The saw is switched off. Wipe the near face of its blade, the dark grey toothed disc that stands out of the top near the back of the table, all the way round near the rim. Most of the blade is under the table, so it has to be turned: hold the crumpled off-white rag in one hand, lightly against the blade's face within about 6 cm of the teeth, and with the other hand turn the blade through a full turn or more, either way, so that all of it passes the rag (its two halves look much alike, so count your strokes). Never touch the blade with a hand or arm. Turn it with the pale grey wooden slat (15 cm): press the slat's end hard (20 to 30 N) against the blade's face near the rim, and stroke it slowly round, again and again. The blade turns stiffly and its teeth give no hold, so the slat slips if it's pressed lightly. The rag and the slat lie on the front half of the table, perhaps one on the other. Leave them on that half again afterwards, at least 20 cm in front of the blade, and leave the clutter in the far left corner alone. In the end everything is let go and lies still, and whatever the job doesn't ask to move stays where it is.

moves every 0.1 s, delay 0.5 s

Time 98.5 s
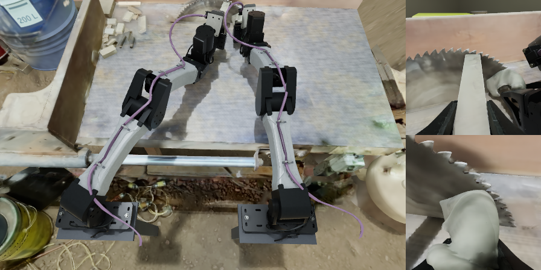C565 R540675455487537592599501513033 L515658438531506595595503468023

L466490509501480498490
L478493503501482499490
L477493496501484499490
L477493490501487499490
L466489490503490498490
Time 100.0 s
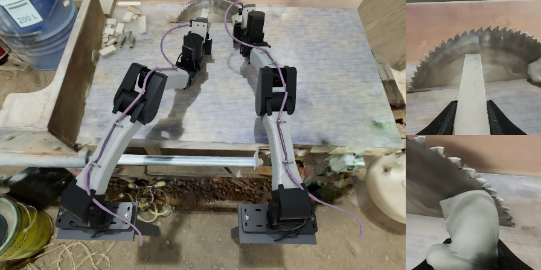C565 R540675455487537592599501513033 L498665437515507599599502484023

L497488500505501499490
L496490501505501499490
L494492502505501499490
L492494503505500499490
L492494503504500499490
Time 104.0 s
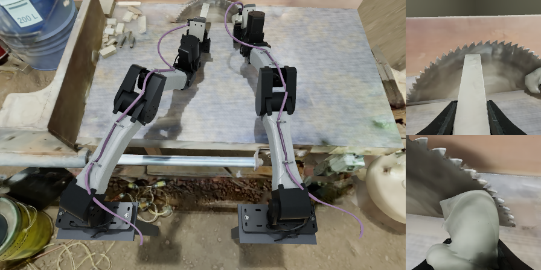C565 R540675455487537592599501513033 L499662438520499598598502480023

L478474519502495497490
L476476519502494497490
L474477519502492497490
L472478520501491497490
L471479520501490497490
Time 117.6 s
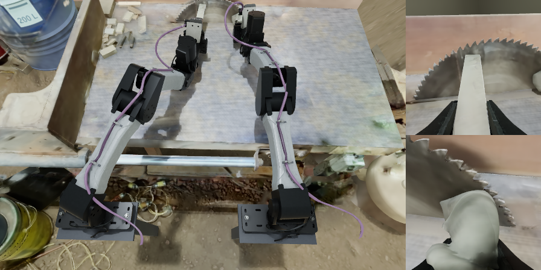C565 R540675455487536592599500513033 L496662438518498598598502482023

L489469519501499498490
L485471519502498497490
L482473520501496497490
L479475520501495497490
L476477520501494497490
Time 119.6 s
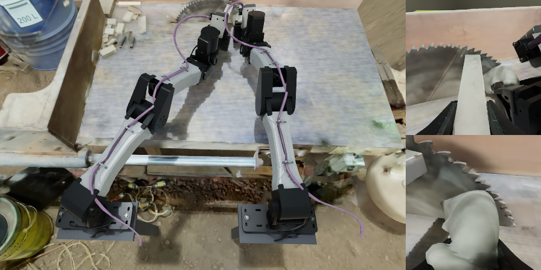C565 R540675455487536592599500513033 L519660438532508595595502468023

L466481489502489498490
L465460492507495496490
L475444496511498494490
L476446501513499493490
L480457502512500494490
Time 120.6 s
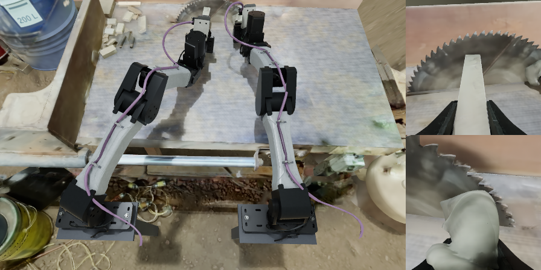C565 R540675455487536592599500513033 L498660438514505599599502486023

L497490500505502499490
L497490500505502499490
L496492500505501499490
L495494501505501499490
L493496502505501499490
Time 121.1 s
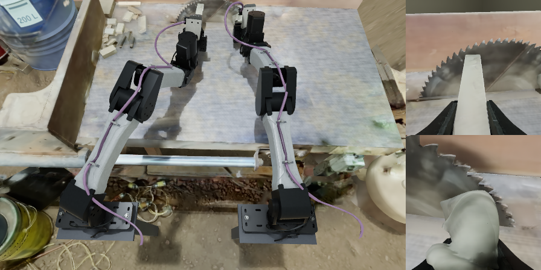C565 R540675455487536592599501513033 L494661438515503599599502485023

L492497503504500499490
L493496503503500499490
L493495503
L494495503
L494495503
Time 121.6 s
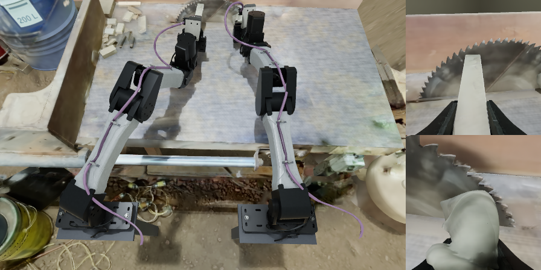C565 R540675455487536592599500513033 L494662438516501599599502484023

L494495503
L494495503
L494495503
L494495503
L494495503
L494495503
L494495503
L494495503
L494495503
L494495503
L492492507501498499490
L489489510501497499490
L482484513502496499490
L475479517502495499490
L468474520502494499490
L461470523502493498490
L472465521503496498490
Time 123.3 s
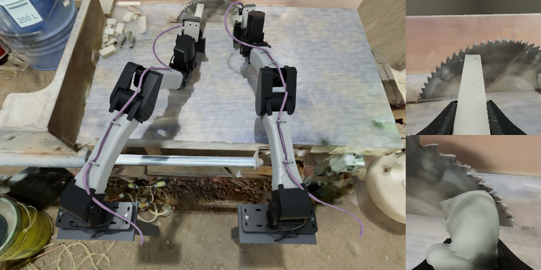C565 R540675455487536592599500513033 L493662438517499599599502483023

L482460520504499498490
L491456518505502498490
L500452516506505497490
L502453516505505498490
L503453517504504498490
L504454517504504498490
L505455517503504498490
L505457518502503498490
L504459518502503498490
L501462518501502498490
L497465519
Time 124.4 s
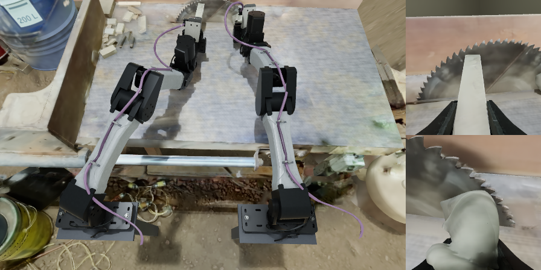C565 R540675455487536592599500513033 L494662438517499598598502483023

L493468519501500498490
L488472519501499497490
L483474519501497497490
L480476520501495497490
L477478520501494497490
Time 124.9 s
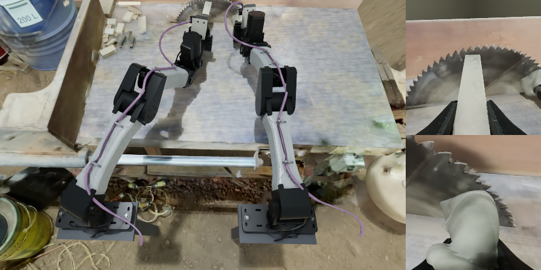C565 R540675455487536592599500513033 L501659438521500598598502479023

L473480520501492497490
L470481520500491497490
L468482520500489497490
L466483521500488497490
L465485521500488497490
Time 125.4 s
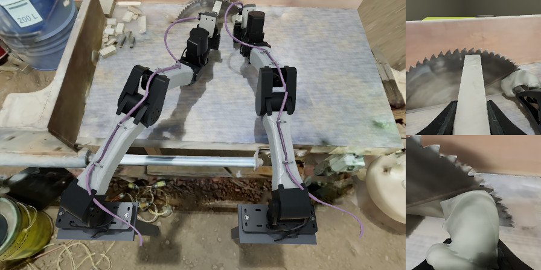C565 R540675455487536592599500513033 L510658438528503596596503472023

L464486522500487497490
L462487522500486497490
L461488523500485497490
L458489523499485497490
L456488519500481497490
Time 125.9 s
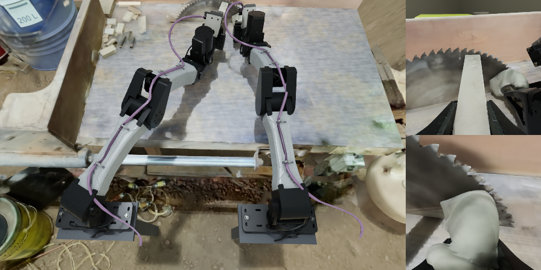C565 R540675455487536592599500513033 L514658438530505595595503469023

L455487516501478497490
L466490509501480498490
L477494503500482499490
L476492496501483499490
L476491490501486499490
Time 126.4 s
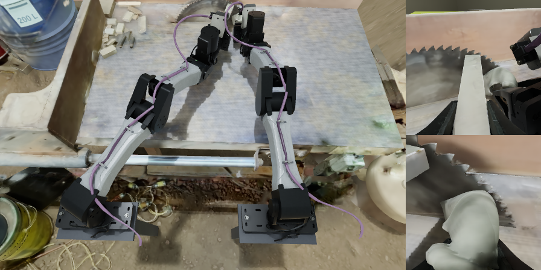C565 R540675455487536592599500513033 L519659438532507594595502467023

L465485490502489498490
L464464492507495496490
L474447496511498494490
L475445501513499493490
L481454502513500494490
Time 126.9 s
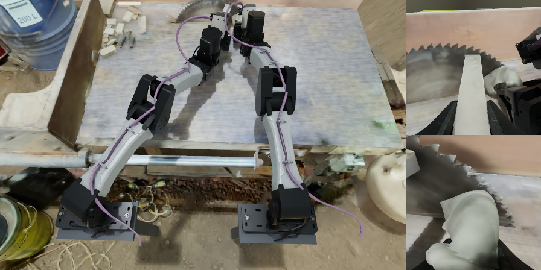C565 R540675455487536592599500513033 L516662437525509597597503475023

L486470499510502496490
L496480496506503498490
L499485497505503499490
L499486498504502499490
L497488499504502499490
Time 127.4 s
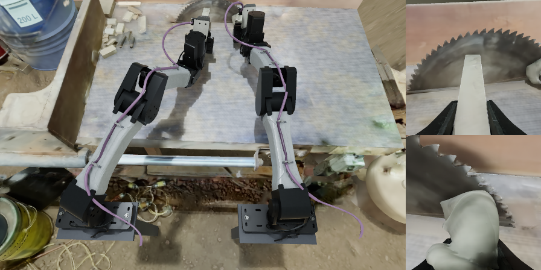C565 R540675455487536592599500513033 L499662437514507599599503485023

L496490500504501499490
L496490500504501499490
L495492501504500499490
L493495502505500499490
L492497502505500499490
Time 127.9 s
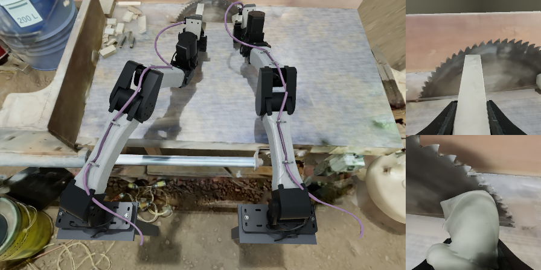C565 R540675455487536592599500513033 L494661438516502599599502484023

L491498503504500499490
L491497503503499499490
L492496503
L492495503
L493495503
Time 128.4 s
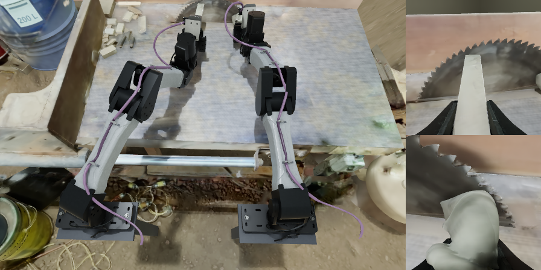C565 R540675455487536592599500513033 L494662438517501599599502483023

L493495503
L493495503
L493495503
L493495503
L493495503
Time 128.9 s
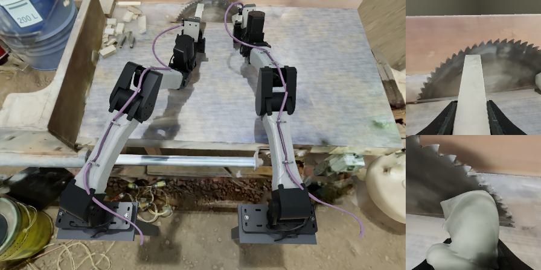C565 R540675455487536592599500513033 L493662438518499598598501482023

L493495503
L493495503
L493495503
L493495503
L493495503
L492492507501497499490
L490488510501496499490
L483483513502495499490
L475478517502494499490
L468473520502494499490
L461468523502493499490
L471464522503496498490
L481459520504499498490
L490455518505502498490
L500451516505504498490
L501452517505504498490
L502453517504504498490
L503453517503504498490
L503455518503503498490
L503456518502503498490
L502458518502502498490
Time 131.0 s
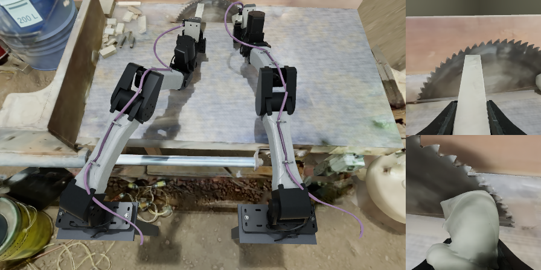C565 R540675455487536592599500513033 L494662438517498599599501483023

L499461519
L496464519501500498490
L491467519
L485471519501498498490
L480474520501496497490
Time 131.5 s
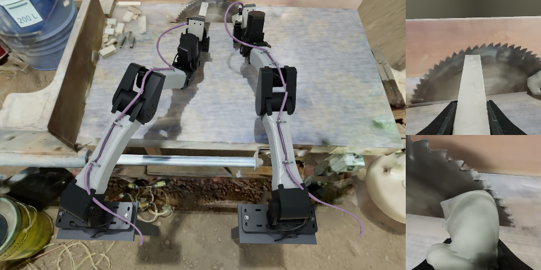C565 R540675455487536592599500513033 L499660438519499598598502481023

L477475520501495497490
L475477520501493497490
L472478520501491497490
L469480521501490497490
L467481521501489497490
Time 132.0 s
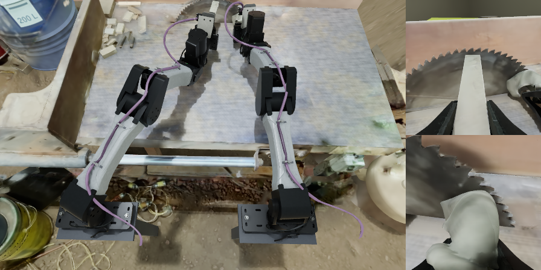C565 R540675455487536592599500513033 L507658438525502597597503475023

L465482521501488497490
L463483522500488497490
L462484522500487497490
L461486522500486497490
L460487519501483497490
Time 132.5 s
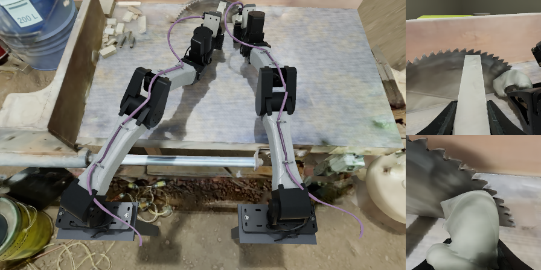C565 R540675455487536592599500513033 L513658438529504596596503471023

L458487516501480497490
L467491509501481497490
L478494503500484498490
L477493496500485498490
L477492490501487498490
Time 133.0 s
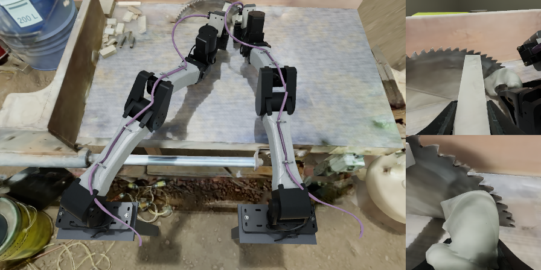C565 R540675455487536592599500513033 L517659438531506595595503469023

L469492480501489498490
L473477474505494497490
L481461474509497495490
L488452479513499493490
L491454482513499493490
